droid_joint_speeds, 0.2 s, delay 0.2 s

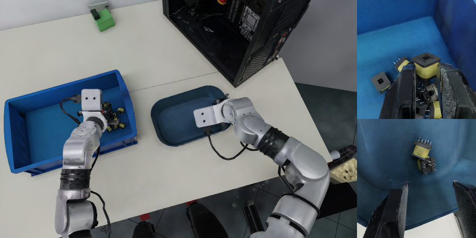R joints -72 -64 69 6 6 31 51, 376 -200 74, 42 5 -91, 91 2 42, 34. L joints -65 32 -24 36 -45 50 0, 472 125 81, 75 -23 -63, -26 -96 4, 15. Camera 118 -9 761, 35 -9 -93, -25 -97 0

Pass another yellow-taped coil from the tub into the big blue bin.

[0.00, -0.01, -0.01, 0.00, 0.01, -0.01, 0.00, 0.58, 0.00, 0.01, 0.00, -0.01, 0.00, -0.01, -0.02, 0.60]
